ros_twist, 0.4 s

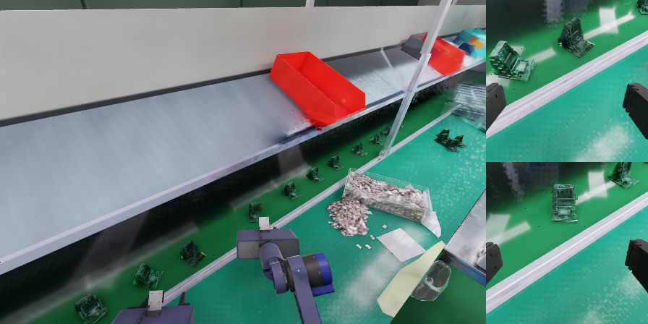R 666 -65 139, 82 1 -57, 2 -100 1, 73. L 475 174 135, 82 4 -56, 5 -100 0, 72. Base. Head 0 34. Camera 212 -1 705, 82 -1 -57, -1 -100 0

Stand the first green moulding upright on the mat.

right_twist: {linear: {x: 0.000, y: 0.000, z: 0.000}, angular: {x: 0.00, y: 0.00, z: 0.00}}
right_gripper: {position: 0.073}
left_twist: {linear: {x: 0.000, y: 0.000, z: 0.000}, angular: {x: 0.00, y: 0.00, z: 0.00}}
left_gripper: {position: 0.072}
cmd_vel: {linear: {x: 0.049, y: 0.005}, angular: {z: 0.002}}
head: {pan: 0.00, tilt: 0.00}
